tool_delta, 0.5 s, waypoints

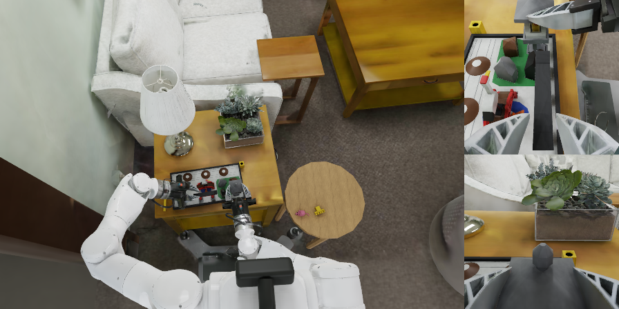R 9 1335 424, -15 24 96, 99 1 16, 58. L -165 1320 389, 70 71 11, 16 0 -99, 23. Camera 1433, -1 92 40, 100 1 0

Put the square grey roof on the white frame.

R502498499500499499489 L500500500500500500499
